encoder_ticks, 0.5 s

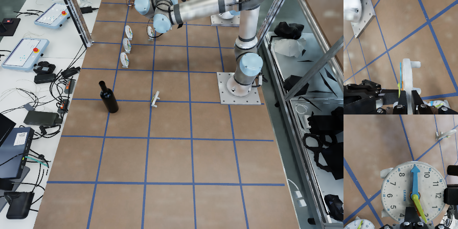R joints 96 -85 127 -161 -53 -139, 485 -22 203, 30 64 -70, 30 64 71, 0. L joints -94 -106 -95 -90 50 -151, 487 39 231, -30 -64 -71, 29 65 -70, 10. Camera 449 1126 1008, -3 -48 -88, -100 -2 4
3136,1086,3492,219,1443,463,0,984,846,969,1021,2615,325,10

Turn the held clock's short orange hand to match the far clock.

3131,1079,3482,241,1445,456,0,984,846,969,1021,2615,325,0
